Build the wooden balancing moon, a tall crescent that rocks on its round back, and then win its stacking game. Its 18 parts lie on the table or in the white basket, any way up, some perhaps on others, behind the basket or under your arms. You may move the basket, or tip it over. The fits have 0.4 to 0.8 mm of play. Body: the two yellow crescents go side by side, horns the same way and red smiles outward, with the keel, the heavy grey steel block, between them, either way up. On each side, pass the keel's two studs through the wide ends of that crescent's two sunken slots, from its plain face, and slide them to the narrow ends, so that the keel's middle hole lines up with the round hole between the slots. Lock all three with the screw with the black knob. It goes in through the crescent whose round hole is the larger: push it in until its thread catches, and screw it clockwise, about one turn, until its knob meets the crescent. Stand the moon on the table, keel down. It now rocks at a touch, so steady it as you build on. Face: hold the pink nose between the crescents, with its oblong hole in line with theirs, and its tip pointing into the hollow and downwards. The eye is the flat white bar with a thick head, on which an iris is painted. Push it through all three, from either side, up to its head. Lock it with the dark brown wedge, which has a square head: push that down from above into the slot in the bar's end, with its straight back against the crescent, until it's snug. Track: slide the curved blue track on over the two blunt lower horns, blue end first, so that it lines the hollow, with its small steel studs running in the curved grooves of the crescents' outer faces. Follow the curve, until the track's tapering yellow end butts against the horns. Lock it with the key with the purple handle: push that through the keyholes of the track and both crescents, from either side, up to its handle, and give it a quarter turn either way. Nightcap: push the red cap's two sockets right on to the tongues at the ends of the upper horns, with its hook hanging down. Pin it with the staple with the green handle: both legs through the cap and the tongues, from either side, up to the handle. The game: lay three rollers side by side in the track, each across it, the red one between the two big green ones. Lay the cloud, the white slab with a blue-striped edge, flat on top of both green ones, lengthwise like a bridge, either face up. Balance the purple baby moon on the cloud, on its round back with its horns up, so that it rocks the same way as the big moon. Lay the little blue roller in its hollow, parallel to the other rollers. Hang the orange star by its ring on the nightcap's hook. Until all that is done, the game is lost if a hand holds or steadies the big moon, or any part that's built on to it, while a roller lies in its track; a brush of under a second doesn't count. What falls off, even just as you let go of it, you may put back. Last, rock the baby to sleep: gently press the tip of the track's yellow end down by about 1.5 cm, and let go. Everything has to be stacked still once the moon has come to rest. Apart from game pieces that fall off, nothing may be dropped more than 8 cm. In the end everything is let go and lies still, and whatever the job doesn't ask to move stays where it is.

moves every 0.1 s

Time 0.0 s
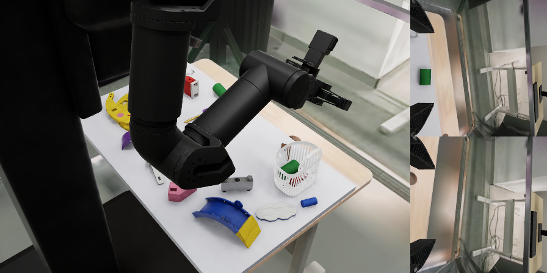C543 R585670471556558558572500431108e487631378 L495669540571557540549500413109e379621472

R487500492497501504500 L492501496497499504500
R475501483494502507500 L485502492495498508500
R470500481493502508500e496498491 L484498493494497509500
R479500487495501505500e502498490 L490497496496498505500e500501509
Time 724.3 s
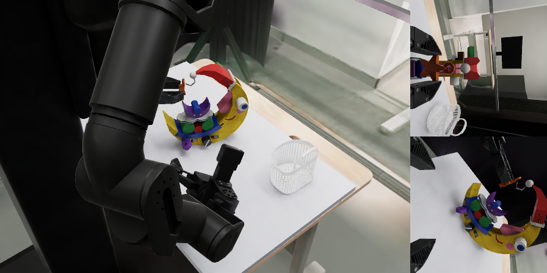C543 R496702438475537589589546506108e474610342 L486676484595518526526500404046e373614503

hold
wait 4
L501502500
L501504500499499501490
L501503500
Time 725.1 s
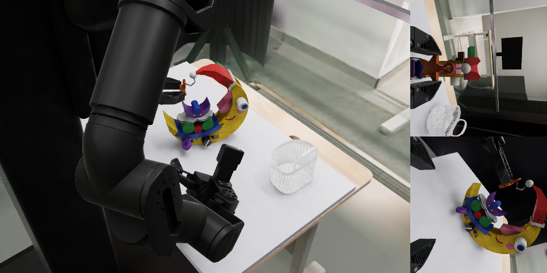C543 R496702438475537589589546506108e474610342 L486677484595518527527500404046e374615502

hold
hold
hold
L503502500
L506504501
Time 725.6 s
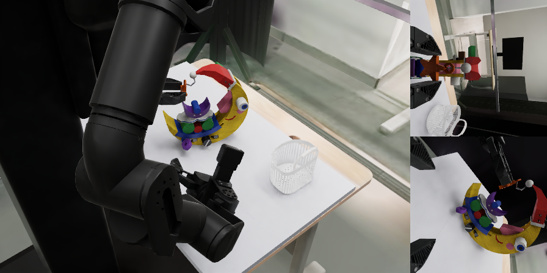C543 R496702438475537589589546506108e474610342 L487677484595518527527499404046e374615502

L504503502
L504503502
L505505502
L505504503
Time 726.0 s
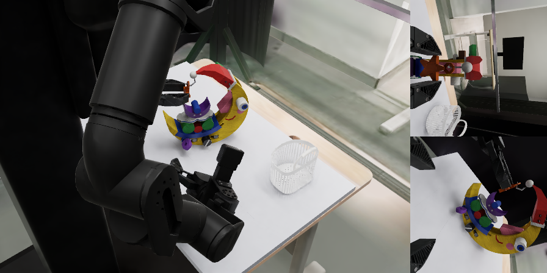C543 R496702438475537589589546506108e474610342 L489679484595518527527499404046e375616501

L504504503
L504505503
L503504502
L501502502
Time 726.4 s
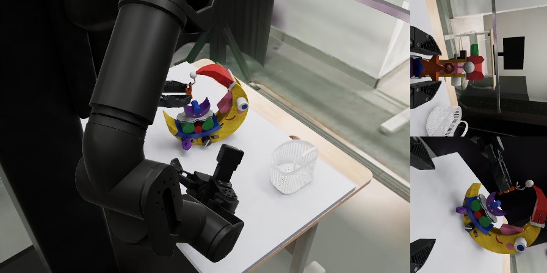C543 R496702438475537589589546506108e474610342 L490680484595519527527499404046e377617501

hold
hold
hold
L500500501500500500519
L500500501500500500519
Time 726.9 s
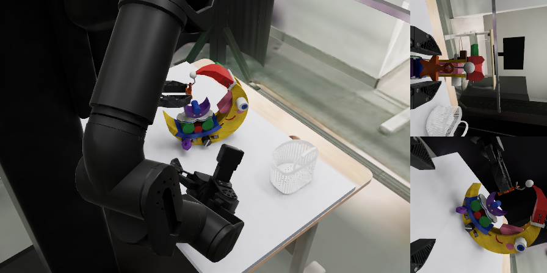C543 R496702438475537589589546506108e474610342 L490680484595519527527499404047e377617501

L500500501501500500516
L500500501501500500507
hold
hold
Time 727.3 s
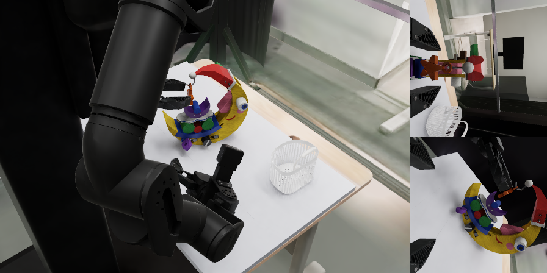C543 R496702438475537589589546506108e474610342 L490680485595518527527499404063e377617501

hold
hold
hold
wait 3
L489498497
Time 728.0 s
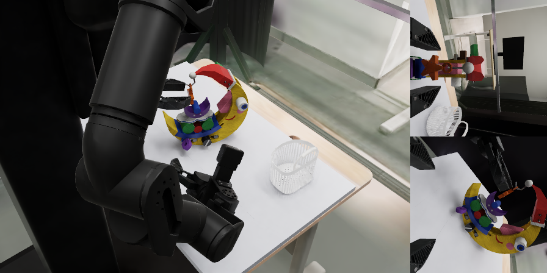C543 R496702438475537589589546506108e474610342 L490680485595518527527500404063e377617501

L479496494
L474497491
L477496491
L481497493
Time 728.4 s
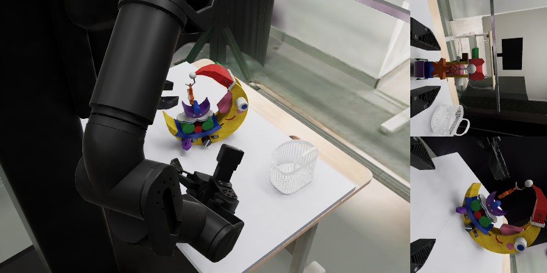C543 R496702438475537589589546506108e474610342 L481678483595518527528500404063e373614501

L485498494
L488498495
L489499495
L491499496
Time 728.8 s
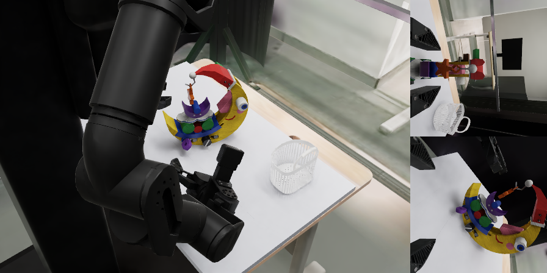C543 R496702438475537589589546506108e474610342 L477678481595518527528500404063e371613501

L491499496
L491499496
L491499496
L493500497
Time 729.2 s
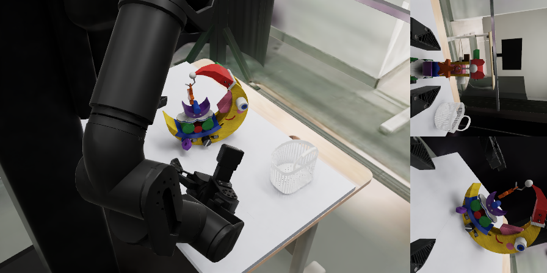C543 R496702438475537589589546506108e474610342 L475677480595518527528500404063e370612501

L496500498
L498500498
L498500498
L498500499
L498500499
L498500498
L499500498
L499500498
L499500498
L499500498
L499500498
hold
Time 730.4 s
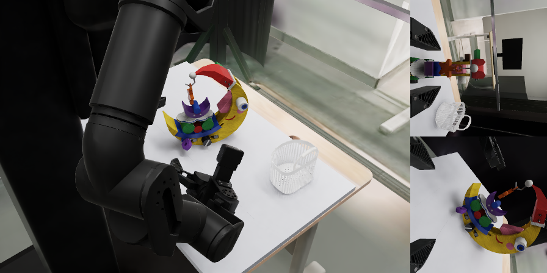C543 R496702438475537589589546506108e474610342 L474677480595518527527500404063e370611501

hold
hold
hold
L503508501498500506480
L507516503496500513480
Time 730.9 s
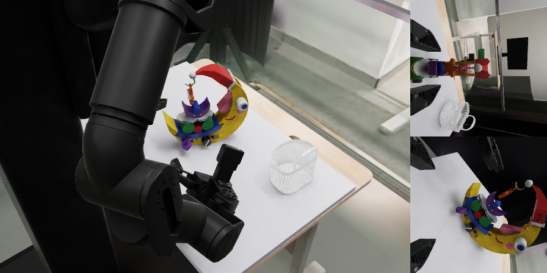C543 R496702438475537589589546506108e474610342 L475680480593525527527500404054e369611502

L509517503496500515464
L509516503496501515473
L506507503498501508483
L507505505498500506477
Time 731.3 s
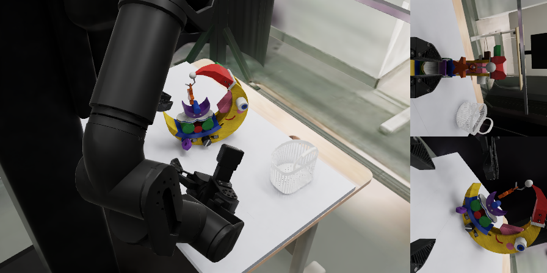C543 R496702438475537589589546506108e474610342 L477686480587543524527499404021e369608506

L506512503498500510482
L508508504498500509488
L506503504499500504500
L505503504500500503496
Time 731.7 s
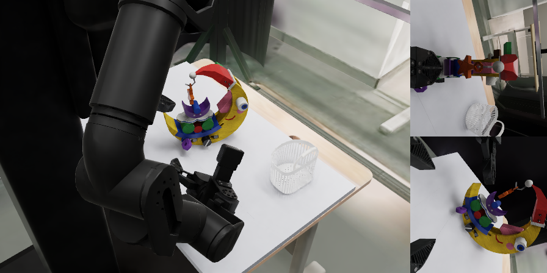C543 R496702438475537589589546506108e474610342 L479690481582553522527500404001e369608508

L503506504499500505500
L505505504499500505500
L505505504499501505500
L506505504499500505500
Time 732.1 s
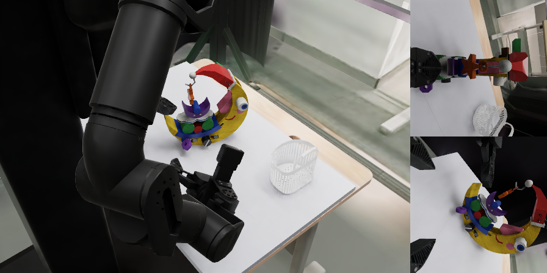C543 R496702438475537589589546506108e474610342 L480693481577560521526499403000e370609509

L505503504500500504500
L504501503
L503499503
L502500502
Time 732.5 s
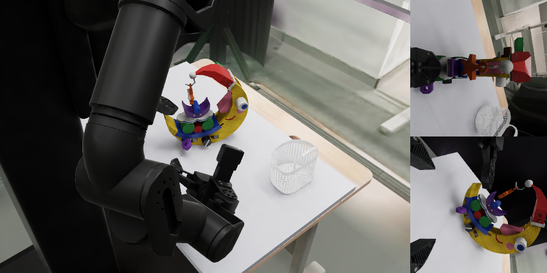C543 R496702438475537589589546506108e474610342 L480693482576562520526500403000e371609510

L502500502
L502500502
L502500502
L501500502
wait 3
L496504500
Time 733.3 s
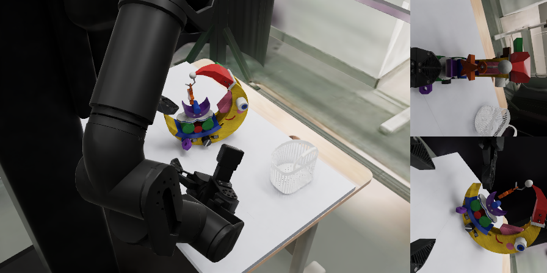C543 R496702438475537589589546506108e474610342 L481693482576562521526500403000e371609509

L492507498
L489510496
L489510494
L491508495
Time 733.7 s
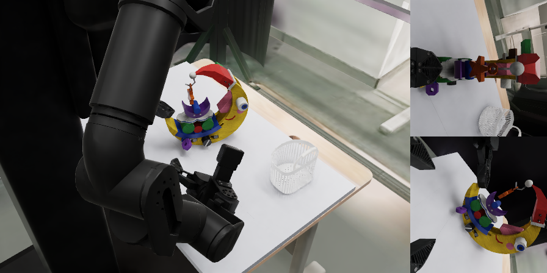C543 R496702438475537589589546506108e474610342 L477697482576562521526500404000e371609509

L493506496
L495505497
L495505497
L495505497
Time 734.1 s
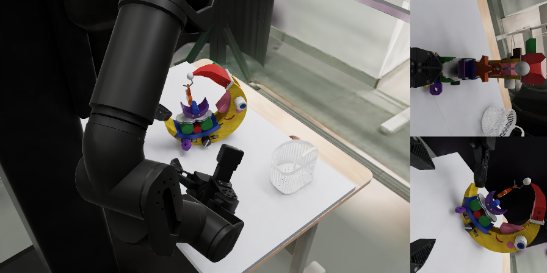C543 R496702438475537589589546506108e474610342 L476699481576562521526500404000e370609508

L495505497
L495505496
L495505496
L495505496
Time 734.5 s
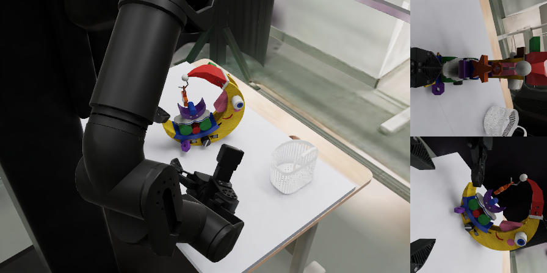C543 R496702438475537589589546506108e474610342 L474700481576562521526500404000e370610507

L495505497
L497503497
L498501498
L499500498
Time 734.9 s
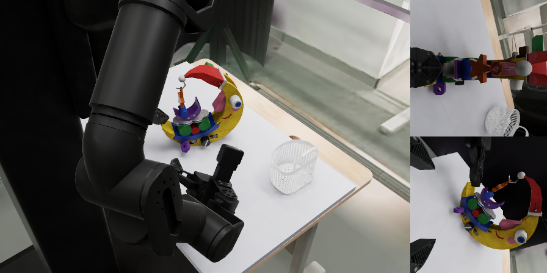C543 R496702438475537589589546506108e474610342 L474701480576562521526500404000e370610507

L499501498
L499500498
L499500498
L499500498
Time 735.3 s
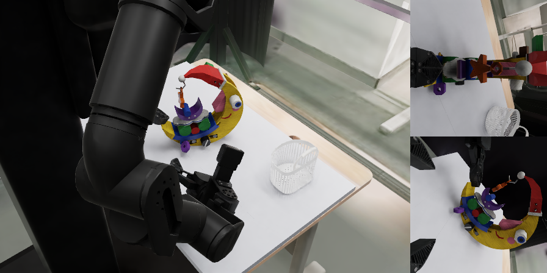C543 R496702438475537589589546506108e474610342 L474701480576562521526500404000e370610507

L499500498
L499500498
L499500498
hold
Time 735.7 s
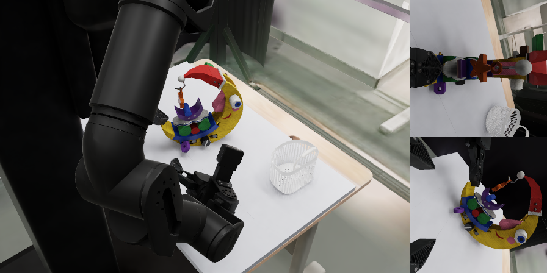C543 R496702438475537589589546506108e474610342 L473701480576562521526500403000e370610507

hold
hold
hold
hold
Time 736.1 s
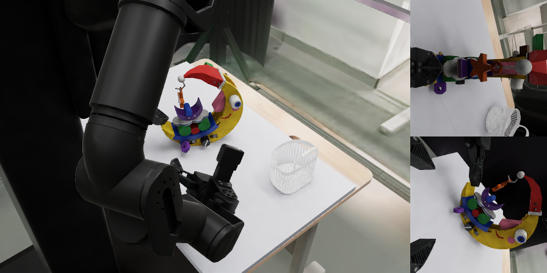C543 R496702438475537589589546506108e474610342 L473701480576562521526500403000e370610507

hold
hold
L507492502
L513483504
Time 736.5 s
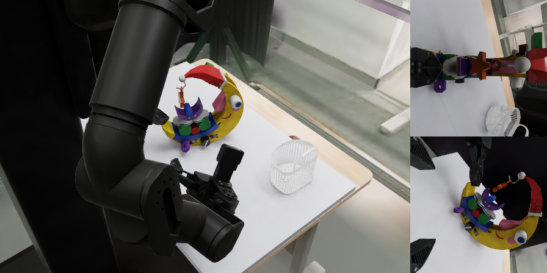C543 R496702438475537589589546506108e474610342 L474700479575562520526500403000e370609507

L511477506500500499514
L504477505500500499514
L493478501500500500538
L486477497500500500531
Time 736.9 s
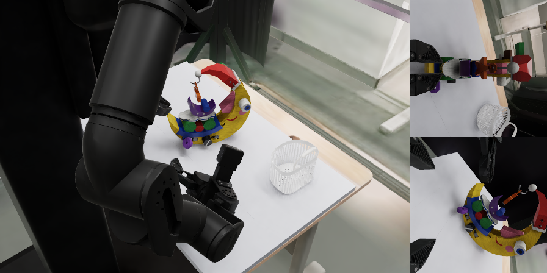C543 R496702438475537589589546506108e474610342 L475690480576562521526500403026e368605511

L483477495500500500540
L483477495500500500532
L484477496500500500527
L483477495499500500514
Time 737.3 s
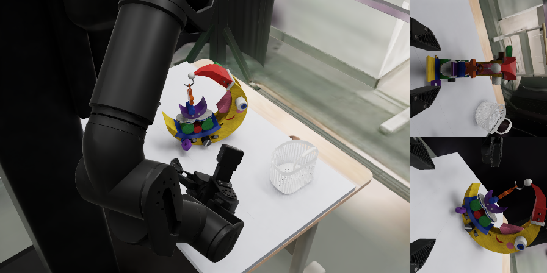C543 R496702438475537589589546506108e474610342 L469682479576562521526500404063e365599515

L490487497499500500506
L496497499
hold
hold
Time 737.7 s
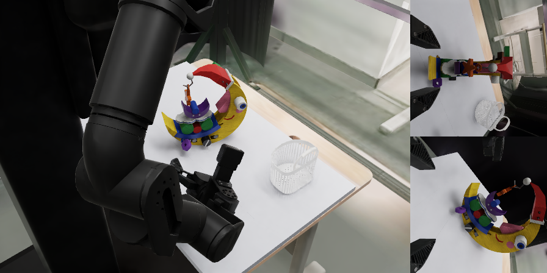C543 R496702438475537589589546506108e474610342 L466679478576562520526499404069e364597516

hold
hold
hold
hold
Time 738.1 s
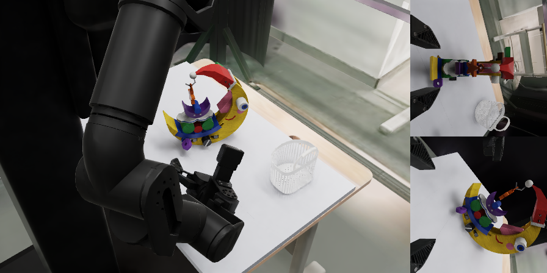C543 R496702438475537589589546506108e474610342 L466678478576562520526499404069e364597516

hold
hold
hold
hold
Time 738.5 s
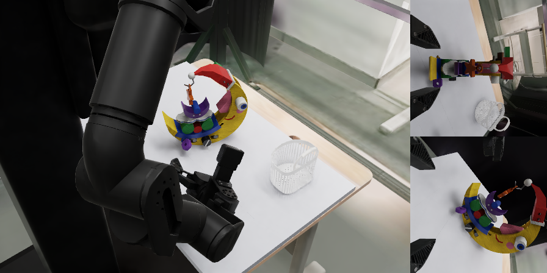C543 R496702438475537589589546506108e474610342 L466678478576562520526500404069e364597516

hold
hold
hold
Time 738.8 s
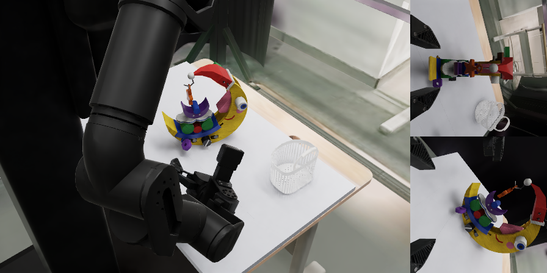C543 R496702438475537589589546506108e474610342 L466678478576562521526500404069e364597516

hold
hold
hold
hold
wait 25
done
